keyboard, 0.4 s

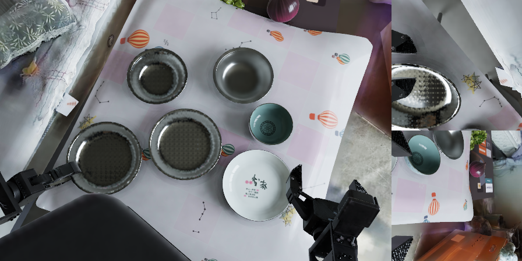R 277 744 115, 22 55 81, 96 1 -27, 82. L -308 858 121, 43 82 38, 74 -56 38, 6. Camera 902, 0 97 26, 100 0 0

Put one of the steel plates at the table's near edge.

R> a1 L> f11 z13
